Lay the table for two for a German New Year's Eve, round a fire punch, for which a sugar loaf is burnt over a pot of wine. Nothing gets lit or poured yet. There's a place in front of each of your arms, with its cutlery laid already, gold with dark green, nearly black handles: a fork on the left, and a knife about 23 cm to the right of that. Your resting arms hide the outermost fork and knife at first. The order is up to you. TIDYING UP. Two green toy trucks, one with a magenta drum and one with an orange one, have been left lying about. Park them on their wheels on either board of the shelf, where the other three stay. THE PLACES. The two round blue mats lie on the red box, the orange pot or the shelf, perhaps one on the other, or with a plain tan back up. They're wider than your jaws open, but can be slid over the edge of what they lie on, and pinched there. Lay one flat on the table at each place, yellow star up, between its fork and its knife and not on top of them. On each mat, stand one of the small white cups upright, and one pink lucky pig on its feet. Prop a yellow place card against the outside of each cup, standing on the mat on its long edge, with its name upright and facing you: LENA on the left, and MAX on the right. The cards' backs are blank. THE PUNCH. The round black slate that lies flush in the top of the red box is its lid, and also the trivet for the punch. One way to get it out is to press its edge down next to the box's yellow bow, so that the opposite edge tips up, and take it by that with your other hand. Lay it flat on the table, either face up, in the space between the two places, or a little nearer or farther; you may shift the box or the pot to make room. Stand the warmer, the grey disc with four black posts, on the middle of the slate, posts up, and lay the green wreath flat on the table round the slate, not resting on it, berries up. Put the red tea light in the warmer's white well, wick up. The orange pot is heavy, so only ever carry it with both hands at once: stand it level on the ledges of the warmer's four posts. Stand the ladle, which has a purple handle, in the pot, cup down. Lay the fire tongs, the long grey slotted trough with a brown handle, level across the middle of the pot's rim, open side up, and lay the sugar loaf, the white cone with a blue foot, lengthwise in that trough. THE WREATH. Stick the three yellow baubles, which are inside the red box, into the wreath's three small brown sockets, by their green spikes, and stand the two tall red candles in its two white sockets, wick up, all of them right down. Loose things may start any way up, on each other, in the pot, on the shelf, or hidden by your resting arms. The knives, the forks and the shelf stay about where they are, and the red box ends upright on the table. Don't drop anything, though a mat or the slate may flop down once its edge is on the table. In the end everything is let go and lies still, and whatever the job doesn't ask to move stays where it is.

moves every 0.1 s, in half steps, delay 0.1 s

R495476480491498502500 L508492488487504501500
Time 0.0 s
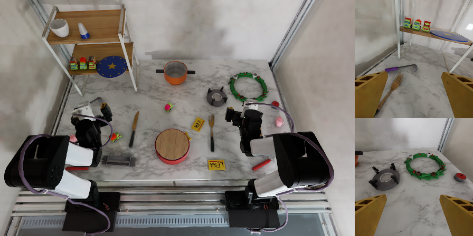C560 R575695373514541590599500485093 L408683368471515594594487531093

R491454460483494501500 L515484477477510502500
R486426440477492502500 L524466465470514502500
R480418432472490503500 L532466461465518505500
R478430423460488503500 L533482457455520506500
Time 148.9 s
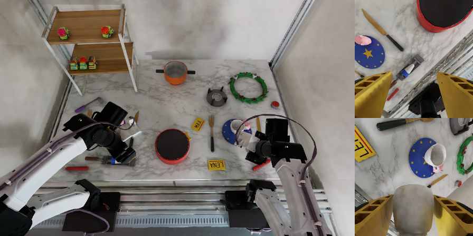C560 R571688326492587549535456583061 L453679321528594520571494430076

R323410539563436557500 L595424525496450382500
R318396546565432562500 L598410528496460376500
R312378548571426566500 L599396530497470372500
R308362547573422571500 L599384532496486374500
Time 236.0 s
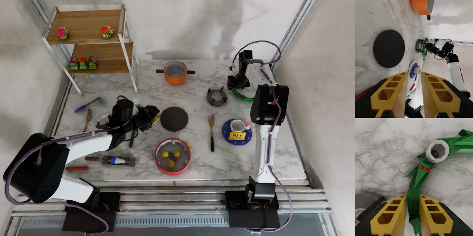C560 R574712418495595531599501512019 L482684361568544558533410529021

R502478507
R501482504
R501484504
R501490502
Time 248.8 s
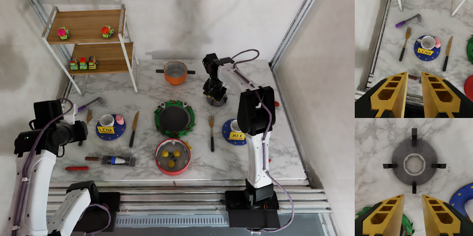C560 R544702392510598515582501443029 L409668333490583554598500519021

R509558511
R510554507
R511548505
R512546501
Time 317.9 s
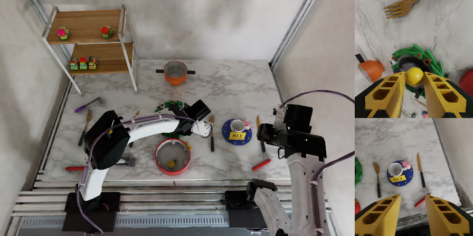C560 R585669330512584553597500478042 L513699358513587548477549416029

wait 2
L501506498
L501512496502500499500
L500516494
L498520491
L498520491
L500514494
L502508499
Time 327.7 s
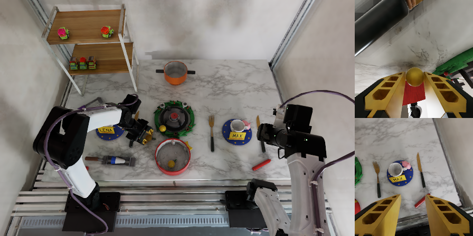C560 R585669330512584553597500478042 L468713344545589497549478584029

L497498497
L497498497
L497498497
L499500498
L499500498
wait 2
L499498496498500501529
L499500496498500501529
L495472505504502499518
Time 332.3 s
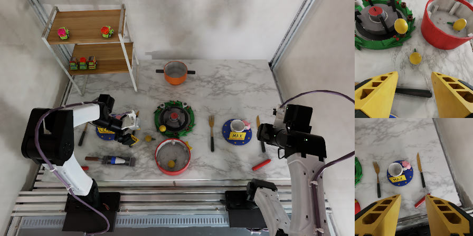C560 R585669330512584553597500478042 L459705345573568496503491400057

L503494505
L501494502
L499496502
L499496502
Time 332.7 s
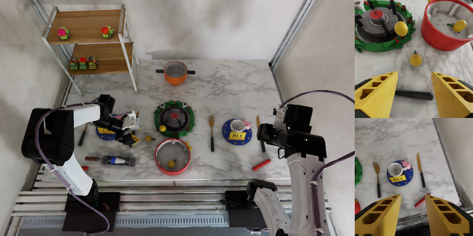C560 R585669330512584553597500478042 L460704345574567496502492400057

L499496502
L499496502
L499496502
L498496501
L498496501
L498496501
L498496501
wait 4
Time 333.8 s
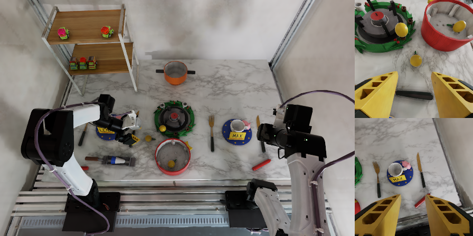C560 R585669330512584553597500478042 L460704345574567497502493400057

L510512501500496500495
L522522502500492500495
L531534501500492500500
L534542499498492501500
L530538504500492500500
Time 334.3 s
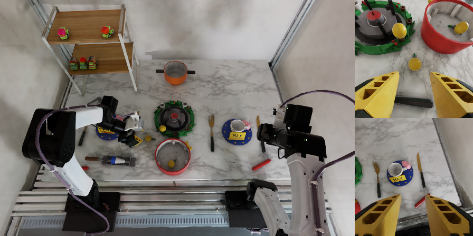C560 R585669330512584553597500478042 L464706345574567497503492400052

L527540508502494501500
L522540504
L518540501
L511538499495496503500
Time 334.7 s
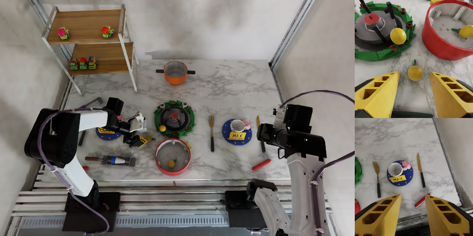C560 R585669330512584553597500478042 L468707345575566499504494400052

L505536497495496505500
L499534498495498505500
L497532495495498505500
L497532495495498505500
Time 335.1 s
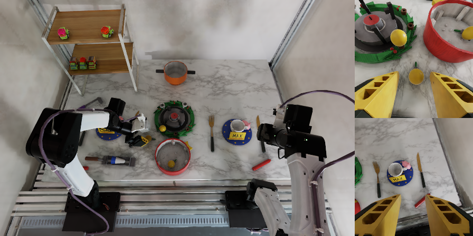C560 R585669330512584553597500478042 L469708345575566500505494400052

L497532495495498505500
L498528493495498503500
L499518496
L500506500
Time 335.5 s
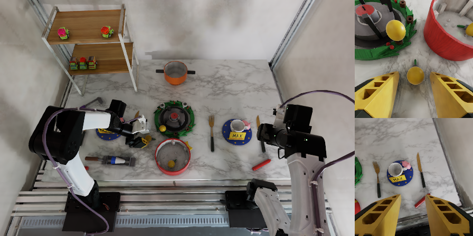C560 R585669330512584553597500478042 L469712345574567499506492401052

hold
hold
hold
hold
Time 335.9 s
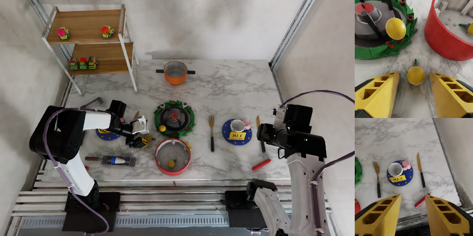C560 R585669330512584553597500478042 L469712345574567499506492400052

L501500498498500499494
L501500498498500499494
L501500498498500499488
L501500498500502500488
L501500498500502500488
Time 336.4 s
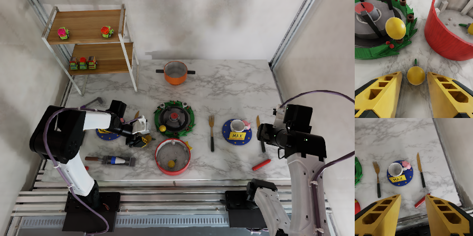C560 R585669330512584553597500478042 L469712345574567499506492401037

L500498500500500500488
L500498500500500500488
L501498502500502500488
L501498502502500501488
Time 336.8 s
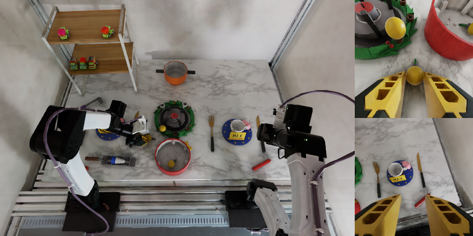C560 R585669330512584553597500478042 L469712345574567499506492401029

L501498502500500500494
L501498502500500500494
L500498500500500500494
L500498500500500500504
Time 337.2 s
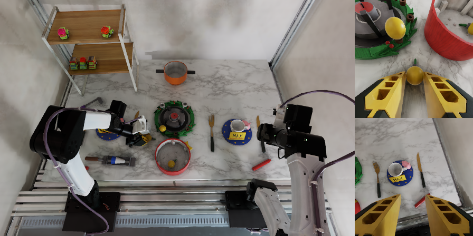C560 R585669330512584553597500478042 L469712345574567499506492401029

L500472500
L499446502
L499448502
L501454504
L499470502
L499478498
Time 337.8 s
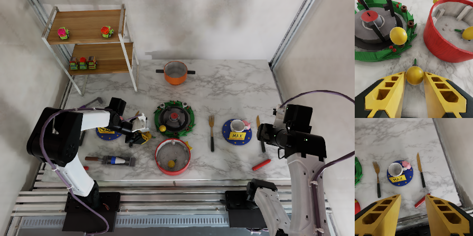C560 R585669330512584553597500478042 L469709345574567498506491401029

L498478499
L499478502
L499480504
L500486506
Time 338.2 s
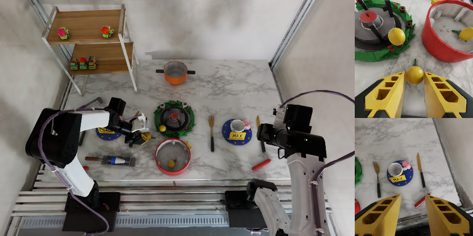C560 R585669330512584553597500478042 L469707344574567498506491401029

L499492504
hold
hold
hold
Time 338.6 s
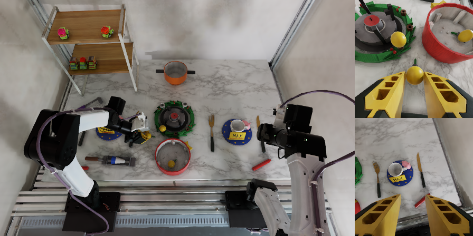C560 R585669330512584553597500478042 L469706345574567499506491401029

hold
L511480505509510513500
L523460508515520527500
L537450510519528537500
L538456505518530540500
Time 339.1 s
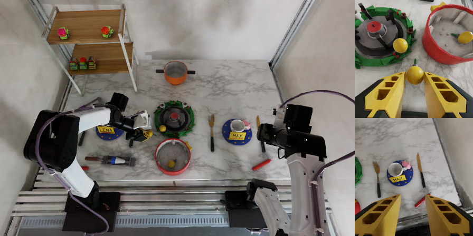C560 R585669330512584553597500478042 L472701347570572498501497400029

L530478496511528543500
L525490493508528546500
L524498496507530548500
L525510499507530550500
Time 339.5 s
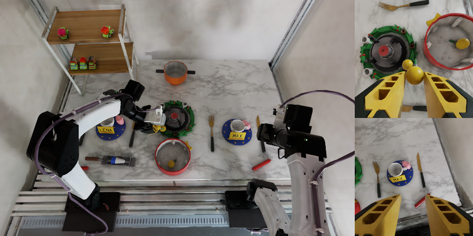C560 R585669330512584553597500478042 L483689349555584498483509402029

L523522500508534552500
L523524500509536555500
L527520506515540558500
L533518509518544559500
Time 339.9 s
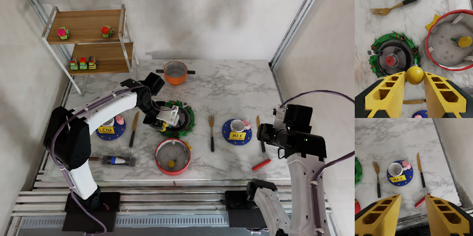C560 R585669330512584553597500478042 L490687350539592498467512406029

L532524511522548562500
L528530512523548565500
L525538515525548565500
L522540519525550565500
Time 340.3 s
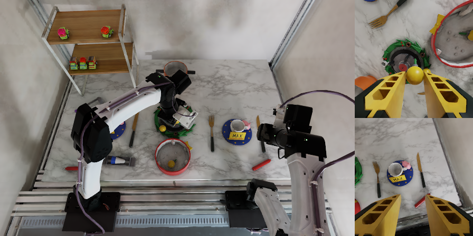C560 R585669330512584553597500478042 L501684352518598506444516419029

L523544521528550564500
L524546524530550563500
L524558524529546558500
L524568524528542554500
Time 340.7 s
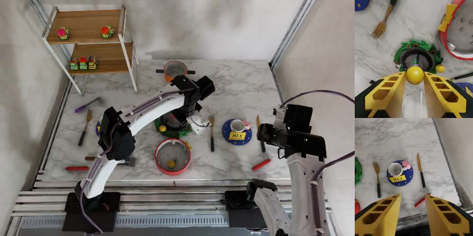C560 R585669330512584553597500478042 L512685355499597522421513440029

L507578519517528542500
L493580517510516532500
L485574515504508524500
L487576511503506520500
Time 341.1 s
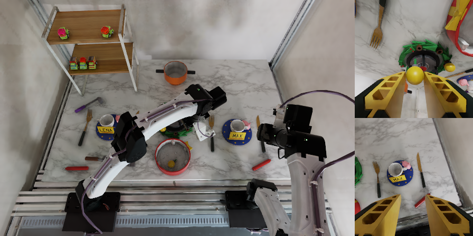C560 R585669330512584553597500478042 L515690355490595529414507449029

L488570511503506518500
L492562512502504515500
L496548515505504512500
L496544515503504511500
